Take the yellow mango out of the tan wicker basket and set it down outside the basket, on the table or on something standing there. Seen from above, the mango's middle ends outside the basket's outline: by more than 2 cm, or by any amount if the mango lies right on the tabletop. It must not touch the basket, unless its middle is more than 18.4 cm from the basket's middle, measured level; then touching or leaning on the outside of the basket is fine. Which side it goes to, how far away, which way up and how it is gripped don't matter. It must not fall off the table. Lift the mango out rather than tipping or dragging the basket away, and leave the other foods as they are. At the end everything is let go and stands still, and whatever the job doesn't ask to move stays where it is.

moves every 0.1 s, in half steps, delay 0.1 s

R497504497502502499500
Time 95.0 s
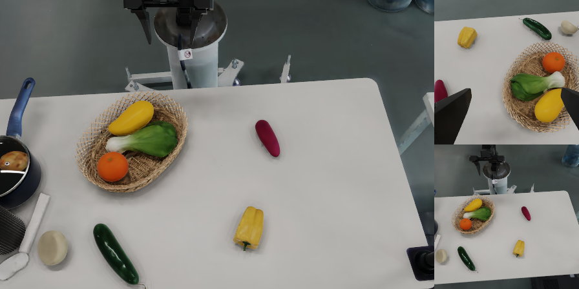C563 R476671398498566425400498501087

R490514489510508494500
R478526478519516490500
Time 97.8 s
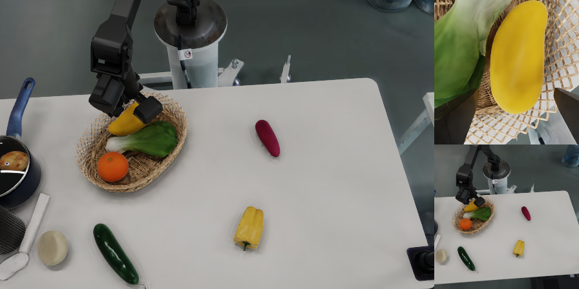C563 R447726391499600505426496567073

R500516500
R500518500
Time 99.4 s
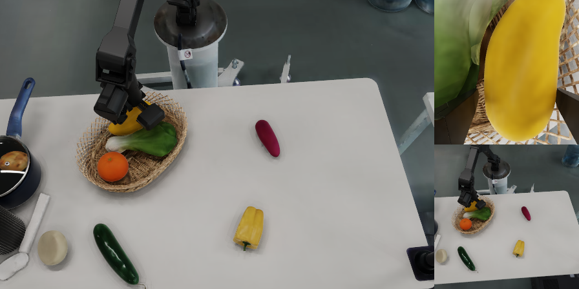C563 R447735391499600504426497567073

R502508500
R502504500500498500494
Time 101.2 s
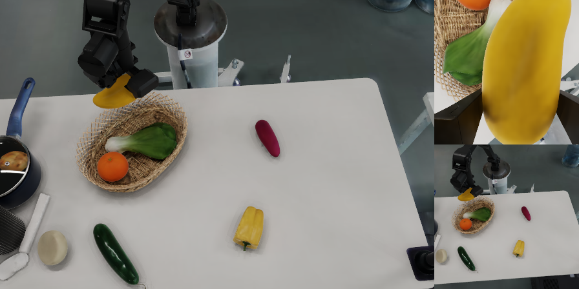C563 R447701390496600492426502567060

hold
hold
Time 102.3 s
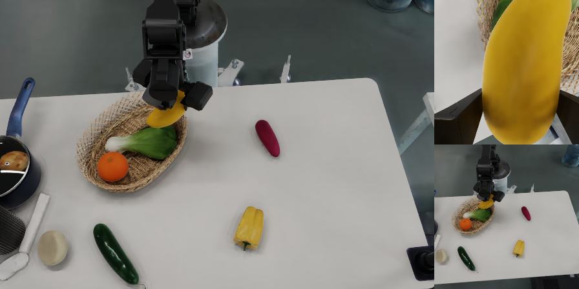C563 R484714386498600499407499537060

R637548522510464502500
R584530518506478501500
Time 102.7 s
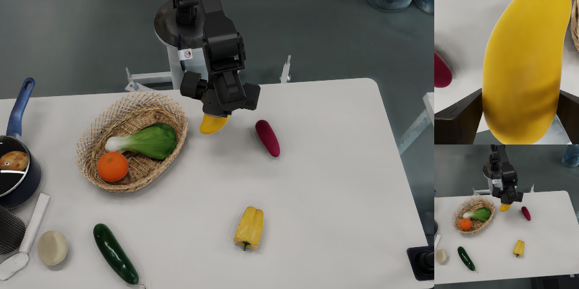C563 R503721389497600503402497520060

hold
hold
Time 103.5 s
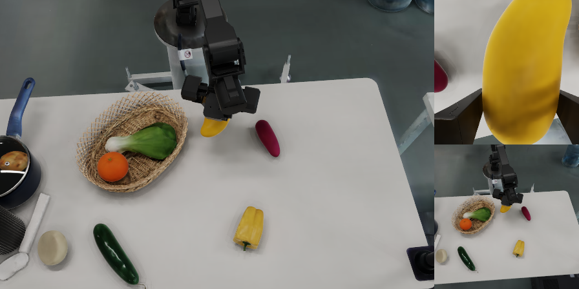C563 R503725390497600503402497520060

R500522500
R500520500
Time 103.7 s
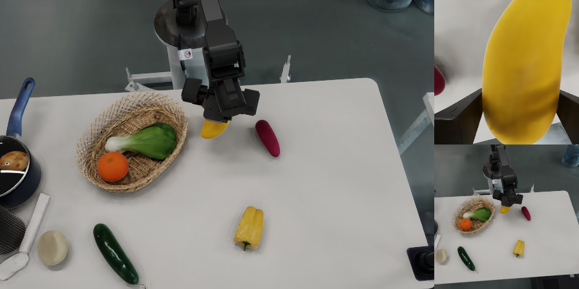C563 R503728390497600503402497520060

R500518500
R500516502
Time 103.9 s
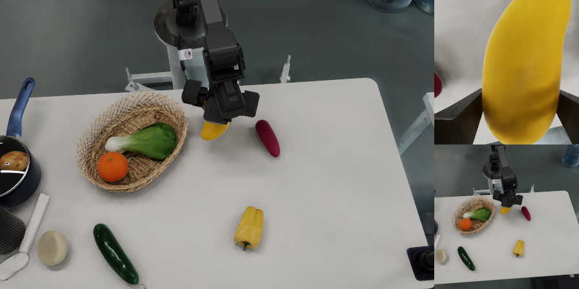C563 R503730390497600503402497520060

R500516500
R500516500
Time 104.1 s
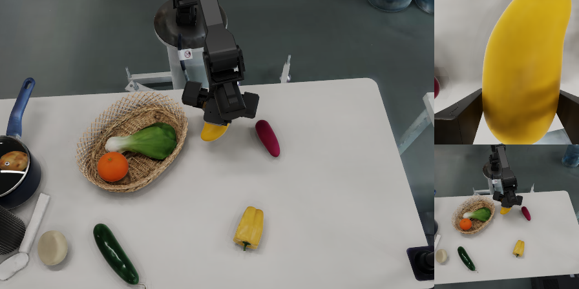C563 R503731390497600503402497520060

R500514500
R500512500
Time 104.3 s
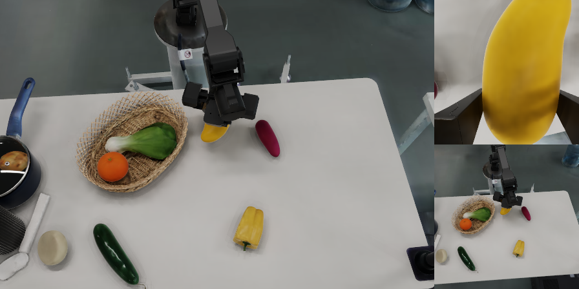C563 R503733390497600503402497520060

R500508500
R500508500
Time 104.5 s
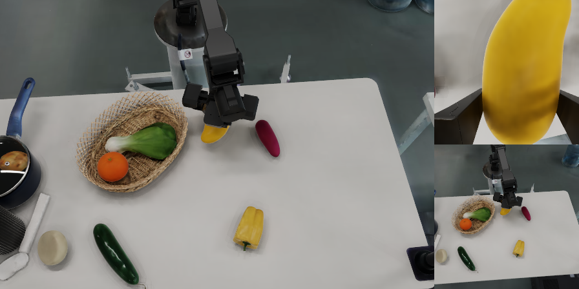C563 R503733390497600503402497520060

R500510502
R500510502
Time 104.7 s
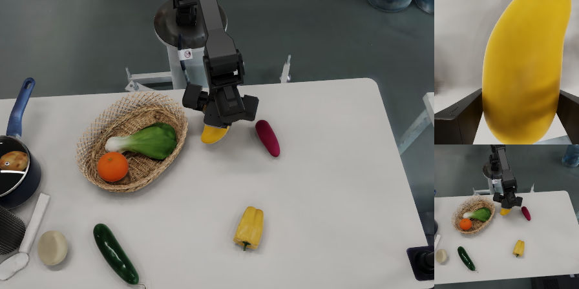C563 R503734390497600503402497520060

R500510500
R500510500
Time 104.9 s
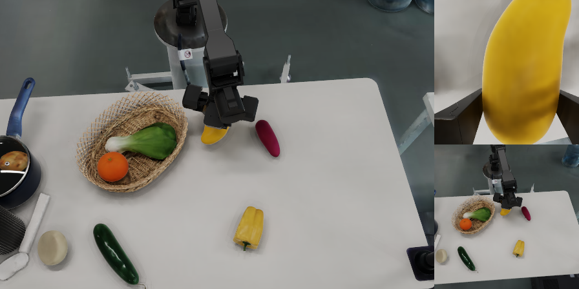C563 R503735390497600503402497520060

R500510500
R500510502
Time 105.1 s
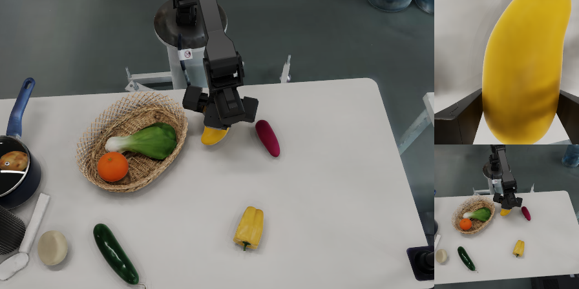C563 R503736390497600503402497520060

R500510502
R500510500
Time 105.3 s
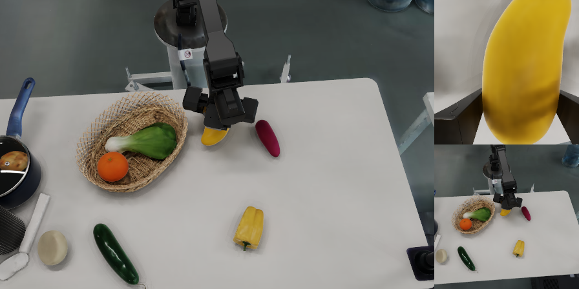C563 R503737390497600503402497520060

R500508500
R500506502502500500526
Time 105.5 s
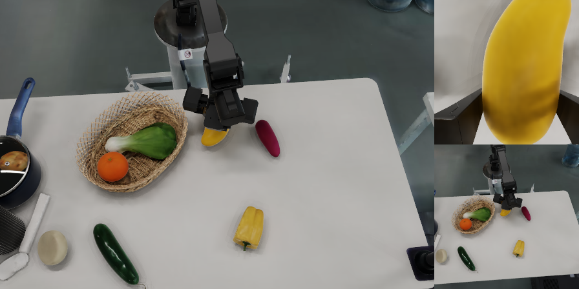C563 R503738390497600503402497520060

R500504502502500500526
R500502500500500500516
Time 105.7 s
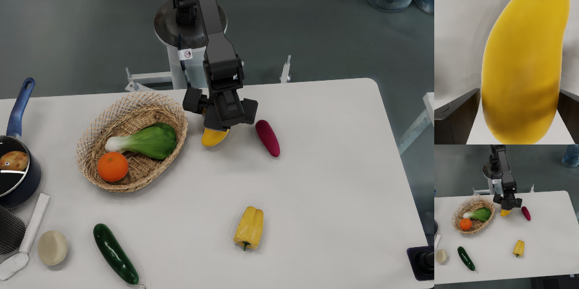C563 R503738390497600504402496520079

hold
hold
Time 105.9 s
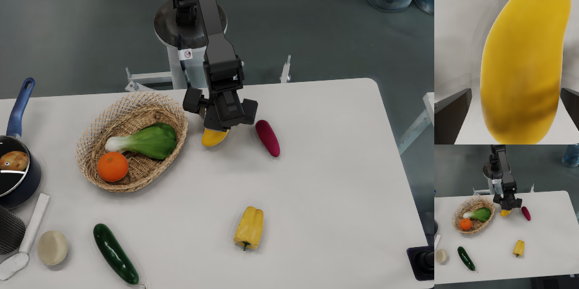C563 R503738390497600504402496520086

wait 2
R500488498
R501454494
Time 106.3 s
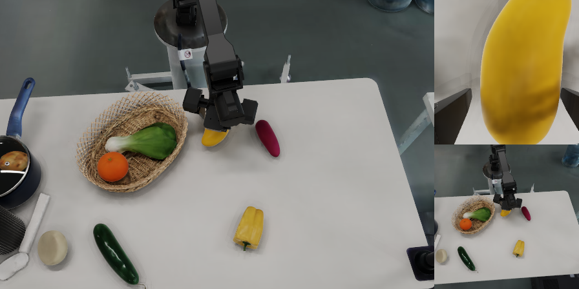C563 R503738390497600503402497520086

R502414492
R501394496
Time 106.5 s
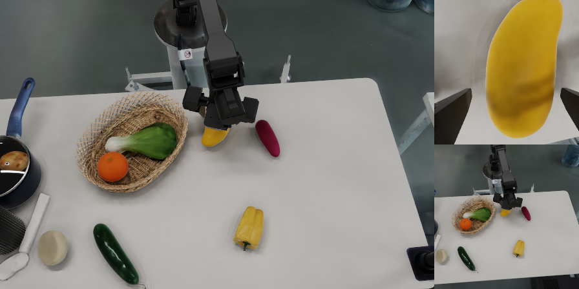C563 R503733389497600503402497520086

R499400504
R498432508
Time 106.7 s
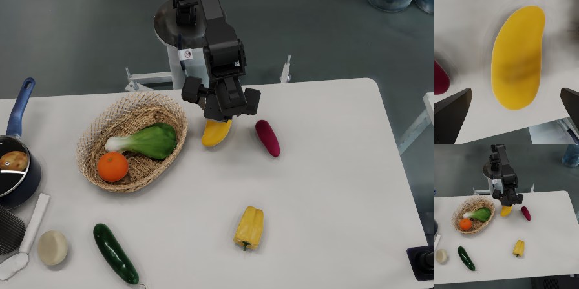C563 R503719389497600504402496520086

R499470504
R500494500
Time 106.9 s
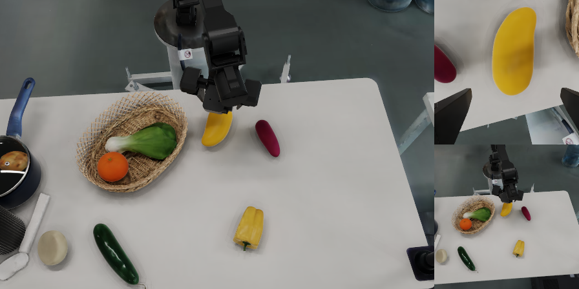C563 R503716389497600504402496520086

hold
hold
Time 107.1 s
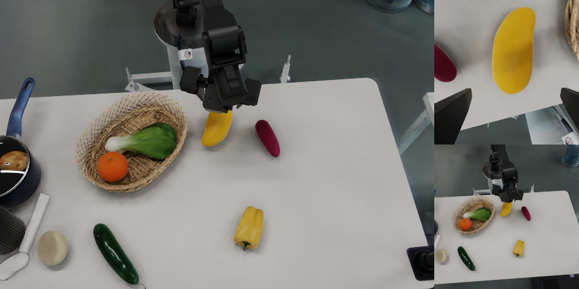C563 R503716389497600504402496520086

hold
hold
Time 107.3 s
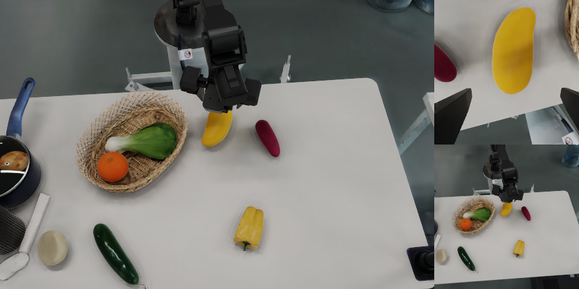C563 R503716389497600504402496520086

hold
hold
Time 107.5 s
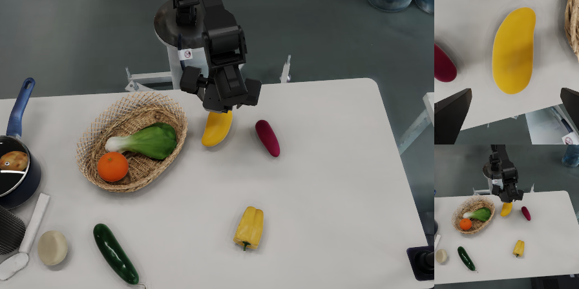C563 R503716389497600504402496520086

hold
hold
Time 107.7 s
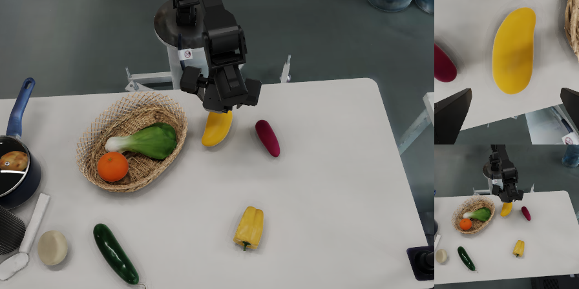C563 R503716389497600504402496520086

hold
hold
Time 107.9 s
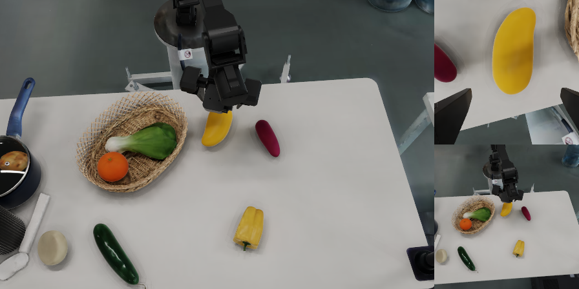C563 R503716389497600504402496520086

hold
hold
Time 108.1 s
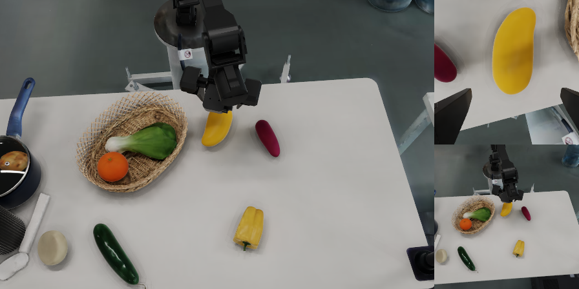C563 R503716389497600504402496520086

done
